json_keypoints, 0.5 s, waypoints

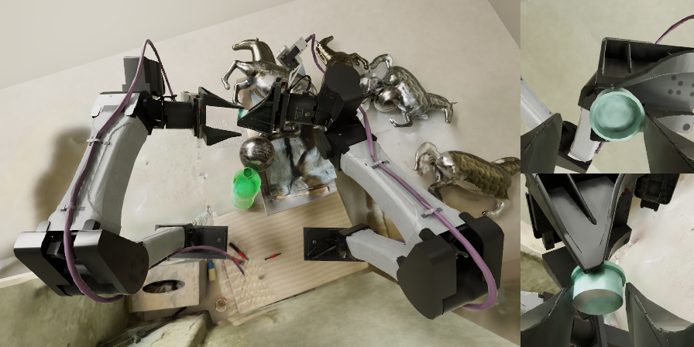R 284 54 511, 17 98 -6, 68 -16 -72, 34. L 278 74 508, 17 -91 -38, 78 -11 61, 56. Camera 73 10 962, 19 2 -98, 2 -100 -1
{"right": {"points": [263.3, -64.2, 517.9, 265.5, 58.1, 530.4, 302.1, 49.5, 491.5]}, "left": {"points": [257.9, 182.9, 554.2, 307.9, 69.7, 531.6, 248.6, 78.1, 485.2]}}

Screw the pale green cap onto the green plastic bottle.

{"right": {"points": [268.7, -69.1, 520.5, 266.1, 51.1, 512.8, 281.8, 49.0, 500.6]}, "left": {"points": [237.5, 217.9, 532.7, 287.4, 104.4, 511.3, 225.2, 110.2, 468.9]}}
